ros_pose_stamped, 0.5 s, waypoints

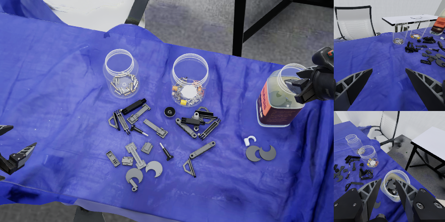R 599 -258 258, 43 48 -76, 76 -65 1, 34. L 355 394 117, 75 -33 -57, -40 -92 1, 80. Camera 116 -52 1025, 40 9 -91, 22 -98 0
right_pose: {position: {x: 0.5992, y: -0.2575, z: 0.2581}, orientation: {x: -0.853, y: -0.392, z: -0.316, w: 0.139}}
right_gripper: {position: 0.0340}
left_pose: {position: {x: 0.3549, y: 0.3943, z: 0.1174}, orientation: {x: 0.869, y: -0.178, z: 0.451, w: 0.099}}
left_gripper: {position: 0.0796}

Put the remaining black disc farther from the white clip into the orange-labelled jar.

right_pose: {position: {x: 0.5025, y: -0.2664, z: 0.1626}, orientation: {x: -0.799, y: -0.524, z: -0.255, w: 0.146}}
right_gripper: {position: 0.0407}
